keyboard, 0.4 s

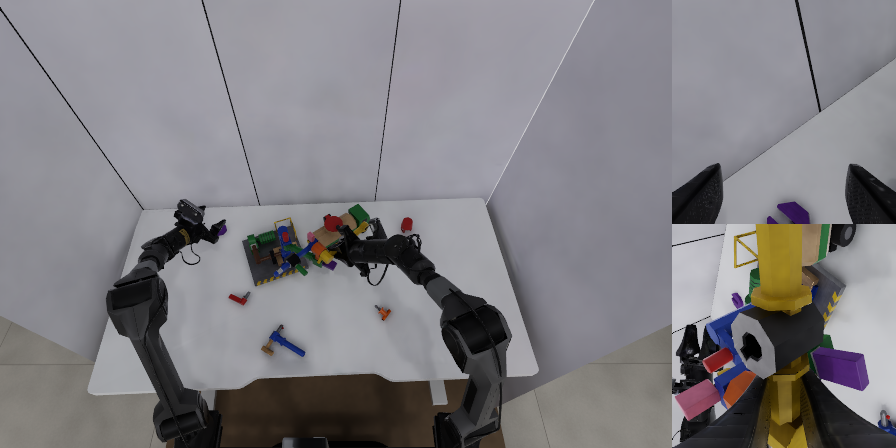R -4 880 508, -68 63 38, 40 75 -52, 16. L -380 945 667, 37 45 82, 82 25 -51, 69. Camera 1071, 0 83 56, 100 1 0

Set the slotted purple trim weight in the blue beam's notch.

R> x16 L> a18 f36 s5 k4 q2 l4
